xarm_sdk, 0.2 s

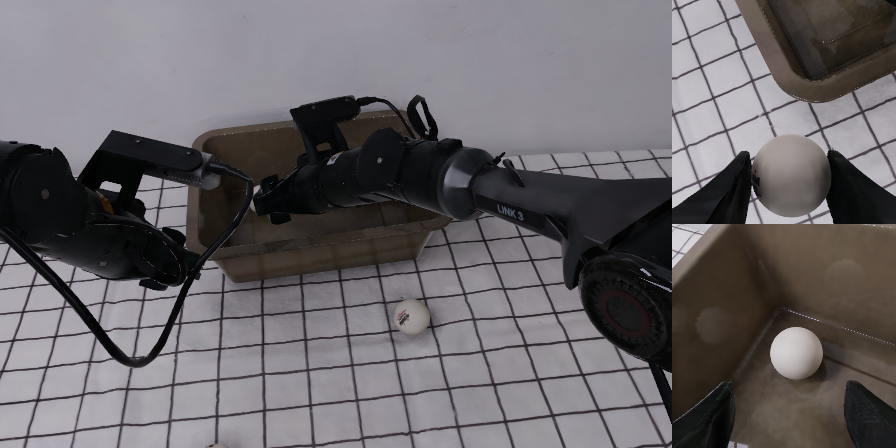R 522 89 69, 52 57 -64, 59 -78 -22, 57. L 370 198 130, 46 -10 -88, -32 -95 -6, 39. Camera 19 16 544, 69 1 -73, -2 -100 -4
right.set_servo_cartesian([521.9, 88.9, 69.4, -161.0, -47.8, 22.6])
right.set_gripper_position(480)
left.set_servo_cartesian([369.7, 198.5, 130.3, -176.1, -28.0, -20.3])
left.set_gripper_position(329)

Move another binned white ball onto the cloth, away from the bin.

right.set_servo_cartesian([523.6, 83.8, 69.4, -161.5, -47.8, 22.4])
right.set_gripper_position(473)
left.set_servo_cartesian([369.7, 198.7, 130.5, -176.1, -28.0, -20.3])
left.set_gripper_position(286)
